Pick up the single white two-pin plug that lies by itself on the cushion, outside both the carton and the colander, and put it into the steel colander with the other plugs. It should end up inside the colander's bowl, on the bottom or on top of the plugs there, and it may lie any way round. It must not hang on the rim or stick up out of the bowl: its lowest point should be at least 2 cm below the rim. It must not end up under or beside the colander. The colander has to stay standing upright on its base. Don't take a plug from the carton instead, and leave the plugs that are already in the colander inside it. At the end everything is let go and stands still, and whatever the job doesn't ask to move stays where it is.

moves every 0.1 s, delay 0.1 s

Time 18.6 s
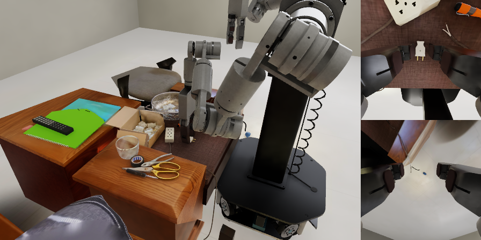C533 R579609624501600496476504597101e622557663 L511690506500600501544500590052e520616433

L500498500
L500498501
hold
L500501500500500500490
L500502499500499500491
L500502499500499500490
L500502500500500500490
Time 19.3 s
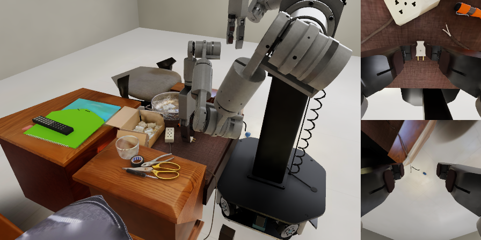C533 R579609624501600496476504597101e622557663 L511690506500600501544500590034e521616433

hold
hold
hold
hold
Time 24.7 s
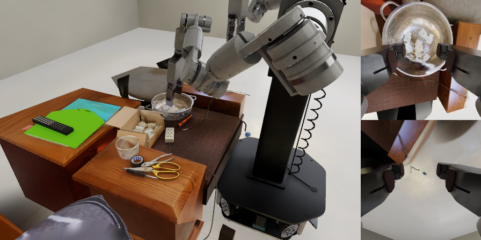C533 R579609624501600496476504597101e622557663 L493662564490596525545482588102e511584458

L500472499
L500486499e491490498
L500496500e493494497
hold
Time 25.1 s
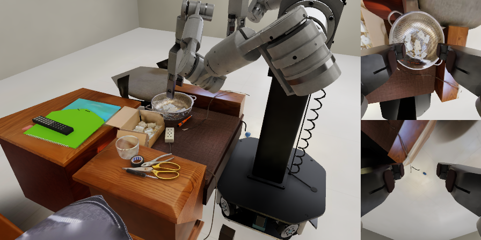C533 R579609624501600496476504597101e622557663 L494652563490596526545481587101e509579459

hold
hold
hold
hold
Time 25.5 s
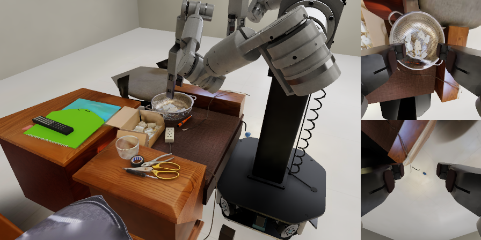C533 R579609624501600496476504597101e622557663 L494652563490596526545481587101e508579459

hold
hold
hold
hold
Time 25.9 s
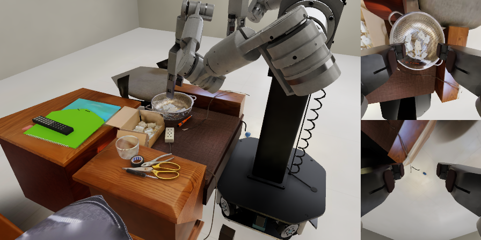C533 R579609624501600496476504597101e622557663 L493652563490596526545481587102e508579459

hold
hold
hold
hold
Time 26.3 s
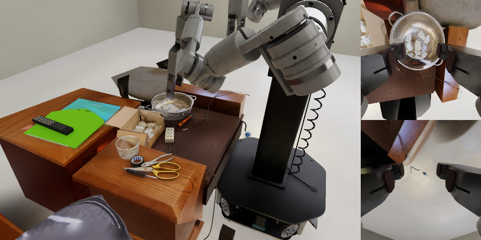C533 R579609624501600496476504597101e622557663 L493652563490596526545481587102e508579459

hold
hold
hold
hold
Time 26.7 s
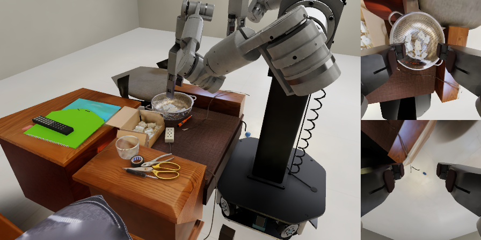C533 R579609624501600496476504597101e622557663 L493652563490596526545481587102e508579459

done
